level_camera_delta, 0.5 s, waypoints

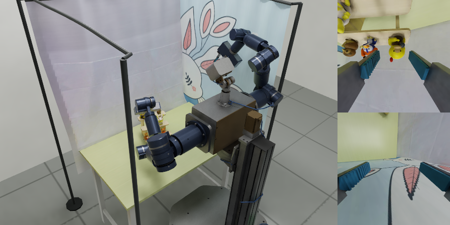R 336 854 1787, -36 84 41, -54 -55 63, 92. L -167 1137 1661, -24 70 67, -94 -1 -33, 55. Camera 1345, 0 56 83, 100 0 0

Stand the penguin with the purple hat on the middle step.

R500500500500500500499 L566590404500508499492
